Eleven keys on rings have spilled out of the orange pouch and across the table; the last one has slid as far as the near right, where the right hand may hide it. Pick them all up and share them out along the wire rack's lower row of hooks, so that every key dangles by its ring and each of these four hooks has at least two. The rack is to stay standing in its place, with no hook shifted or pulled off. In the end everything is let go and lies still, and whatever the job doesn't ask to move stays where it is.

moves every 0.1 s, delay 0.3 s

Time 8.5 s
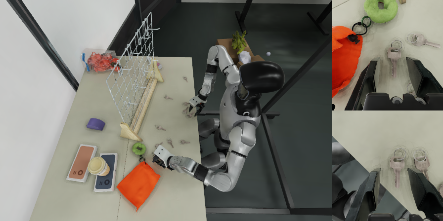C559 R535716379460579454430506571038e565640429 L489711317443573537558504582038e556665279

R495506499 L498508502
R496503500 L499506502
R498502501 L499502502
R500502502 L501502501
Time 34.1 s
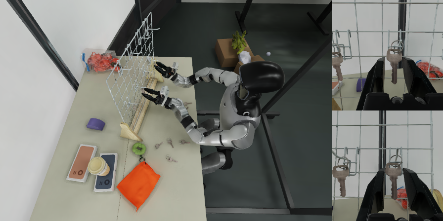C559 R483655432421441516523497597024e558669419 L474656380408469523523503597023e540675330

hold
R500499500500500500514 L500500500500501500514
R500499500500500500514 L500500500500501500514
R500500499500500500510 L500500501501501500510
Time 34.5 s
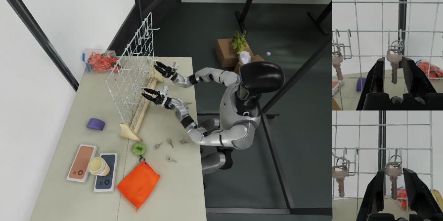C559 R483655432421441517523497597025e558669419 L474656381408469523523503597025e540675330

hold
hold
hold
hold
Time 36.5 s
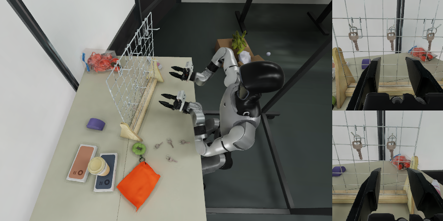C559 R503663427404483522523497597036e578646433 L495662376404485525525503597036e547685319

hold
hold
hold
Re511509501
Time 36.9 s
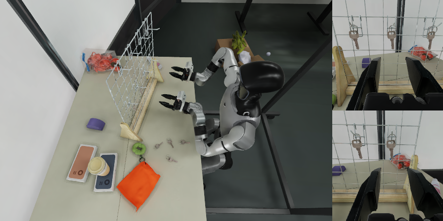C559 R503664427404484522523497597036e579647433 L496662375404486525525503597036e548685319

Re522519501
R497491499500500504500e529526500
R492478497501499508500e527529497
R494480498502499506500e526531494
R497488499503499503500e523529492
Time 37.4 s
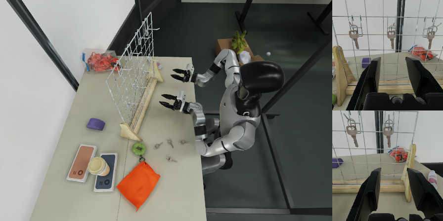C559 R505668428404488524524499597036e584652432 L496662375404486525525503597036e548685319

R500495502
R503502505
R504506506501501497500
R504506505
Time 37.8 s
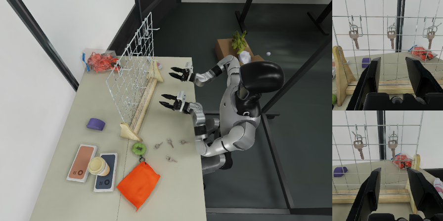C559 R502663426404482521522498598036e590659431 L496662375404486525525503597036e548685319

R503503504
R501500503
hold
hold
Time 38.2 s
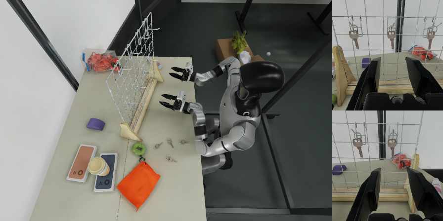C559 R503665427404484522522497597036e591660431 L496662375404486525525503597036e548685319

hold
hold
hold
hold
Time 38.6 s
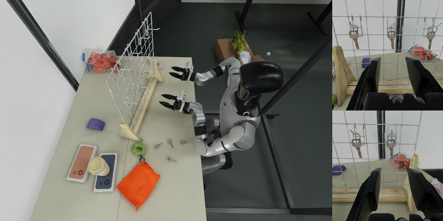C559 R503664427404484522523497597036e592660431 L496662375404486525525503597036e548685317

R505509493501495495500 L502509492496504496500
R510518486503489490500 L505517484493508492500
R515526478505481484500 L509530472488515485500
R517527474506476482500 L513536467486520481500
R517528472506474480500 L516539462484522479500
R517527472505474480500 L518538464485523478500
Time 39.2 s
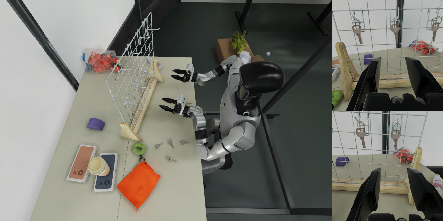C559 R506671423401495510511491599036e593655431 L497668370406496533532509594036e550684308

R517528472505475480500 L517537464484523478500
R517529474505475480500 L515537463485522477500
R518530477506476480500 L515537462485522477500
R519532479507476479500 L513539460485521477500
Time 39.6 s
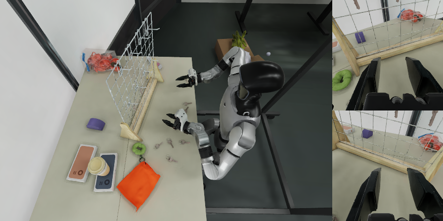C559 R513684410407525475470484594036e591642432 L502685354423533554562517577036e555675286

R520534479508476478500 L510537458485518479500
R521537479508476477500 L509536459485517481500
R524539479509476476500 L506528466488513486500
R528544478510476474500 L503521472491509490500
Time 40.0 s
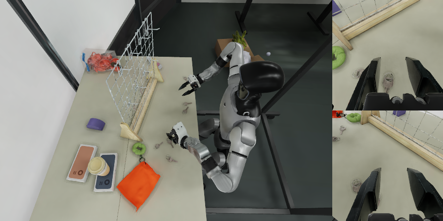C559 R519695399427547451440488579036e587639432 L508699341452562562583509555036e558664277

R528541483509481476500 L499511482495504495500
R525535488507486479500 L496503489497500499500
R519524496505492486500 L494498494
R512513499503497492500 L494497495
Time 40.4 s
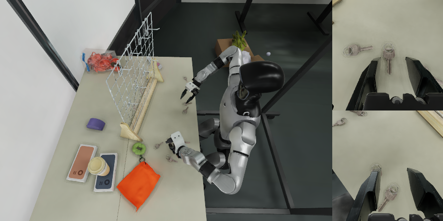C559 R524704390451563440421496561036e588646433 L511707335467572561590503544036e559661276

R506506501501500497500 L495496495
R503503500 L495496496
R501502501 L495497497
L496498498
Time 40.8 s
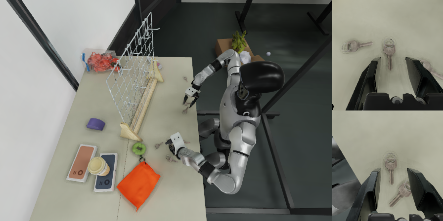C559 R529710389463570439416503555036e587650433 L511707334467573560590504544036e559660276

L497499498
hold
hold
hold
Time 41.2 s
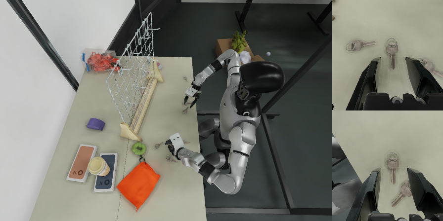C559 R530710388464571439416504555036e587650433 L510706333466573560589505545036e558660276

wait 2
R497506497500499499500 L498505505
R495510494499499498500 L496510509500499500500
R497512494499499497500 L497512508
R501514497500499497500 L498514504
R500512497 L498512503
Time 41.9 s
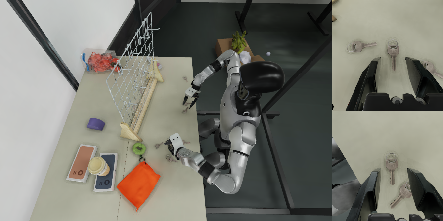C559 R527711387463570439416503555036e586652433 L509707335466572561589504545036e558661276

R499510497 L498511504
R499509497 L499511502499499500500
R500507498 L500508502
R500507497 L500508502
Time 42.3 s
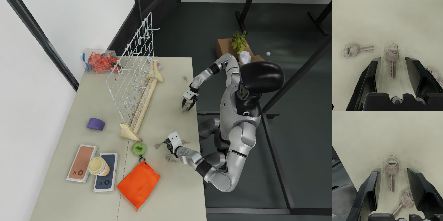C559 R527715386465570438416505554036e585657432 L508710337466572560589503546036e556664278

R500507498 L501510502
R500507497 L501509502
R500504499 L501507501
R500502499 L502504501
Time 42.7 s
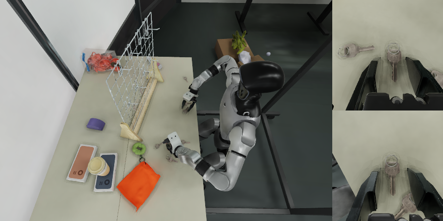C559 R527717385465570438416505554036e584659432 L507712338465572560588504547036e556666279

R501501499 L503503501
L503503501
L503503501
R502501499 L502502501
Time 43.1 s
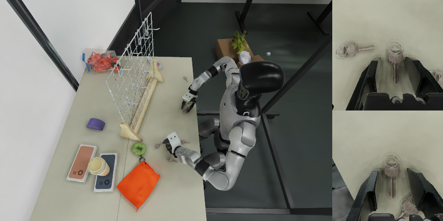C559 R526718385465570438416505554036e584660431 L507713338465572559588504547036e556667280

R502501499 L502501501
hold
hold
R501502499
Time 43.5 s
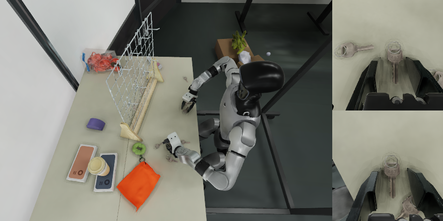C559 R526718385465570438416505554036e584660431 L507714338465572559588504547036e556667280

R501503500
R501503500
R501502501
R501502502
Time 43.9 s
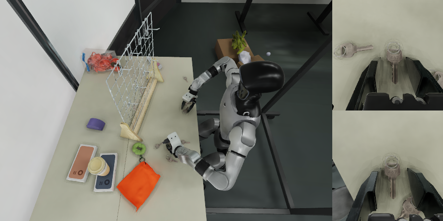C559 R526718385465570438416505553036e584661431 L507714338465572560588504547036e556667280

R501502502
R501502502
R501502502
R501502501
R501502501
L500501500
L500502500
R501501501500500498495 L500502499500500499495
R501501501500500498495 L500502499500500499495
R501501501500500499493 L499502498499500500493
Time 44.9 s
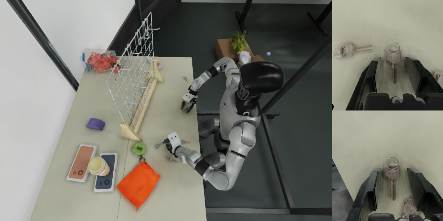C559 R526718384465570438415505553036e584661431 L507714338465572560588504547036e556667280

R501501501500500499493 L498502497499499500493
R502501500500500499493 L498502497499499500493
R502501500500500499493 L498501497499499500493
R502501500500500499493 L498501497499499500493
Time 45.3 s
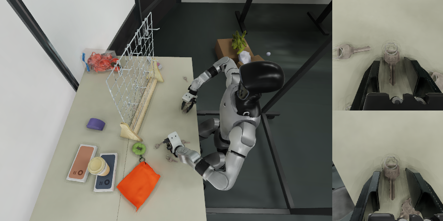C559 R526718385465570438415505553028e583661431 L508714339466572561589503546027e556667280

R502501500500500499493 L499501497499499500493
R502501500500500499493 L499501497499499500495
R502501500500500499495 L499501497499499500495
R502501500500500499506 L499501497499499500506
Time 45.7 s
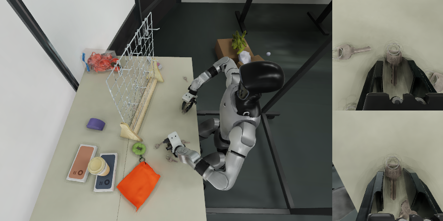C559 R526718385465570438415505553024e583661431 L508714339466572561589503546024e556667280

R503489500499503503500 L500490497501497503500
R503477499497507507500 L501478497504495505500
R490460503494514516500 L494459507511491512500
R471443504491518527500 L484440522520489520500
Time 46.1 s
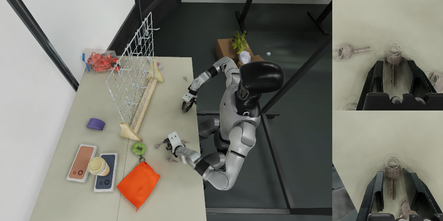C559 R526718385464570438416505554024e585659432 L507714338464572559588505547024e557667279

R459435507490521533500 L475432528524487526500
R456434508490522534500 L472431527524485527500
R457435509489522534500 L472432526524485528500
R460437511490523534500 L473433524524484528500
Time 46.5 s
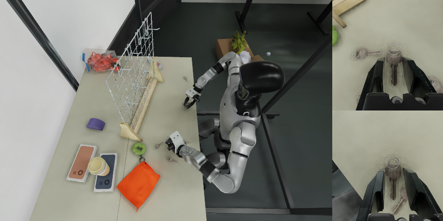C559 R522705391437557447432493573024e591653432 L503699340441554561577513563024e560668278

R464439512490523533500 L474434521523484528500
R467441512491522532500 L475435519523484528500
R469441513492522531500 L476434519522484528500
R472444513492522530500 L476437517521484527500
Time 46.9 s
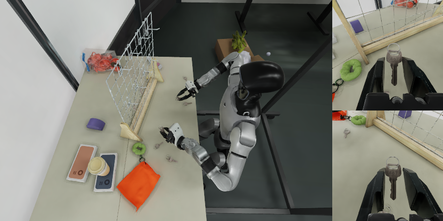C559 R511689396412530462457484589024e593656431 L495683346420523556560515579024e559674283

R474446513492522529500 L478440517520485526500
R474448514492523528500 L480442516519485525500
R475450516493523527500 L486454513515489520500
R476451516493523526500 L491464509511492516500
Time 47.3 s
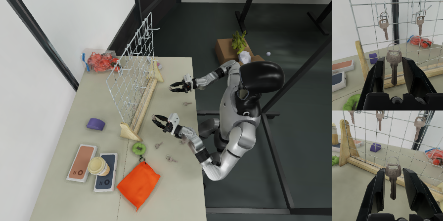C559 R500670401401494487488485598024e590668428 L486663352409484539538510592024e553682295

R482460514495518521500 L497478505506497510500
R487468511497513517500 L501484505504500507500
R494480507499507510500 L504488504502502504500
R499485502499503507500 L505488505503502504500
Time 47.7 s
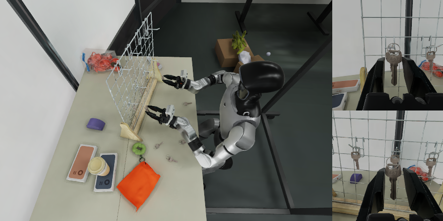C559 R491653407407466516519495598024e579678421 L481653354409465523524503597024e548684305

R502488500500501505500 L506488506503503504500
R502488499499500505500 L506487506503503504500
R502488499499499505500 L505490505502503503500
R502488499499499505500 L503494504
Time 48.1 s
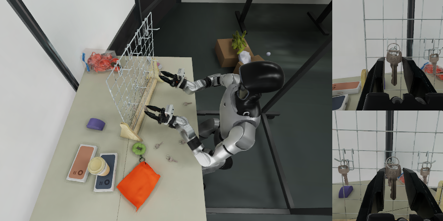C559 R490652409410463521524495597024e574679419 L481653354410464523523503597024e548683306

R502489499499499504500 L502496502
R501492500 L501498501
R501495500
R501497500
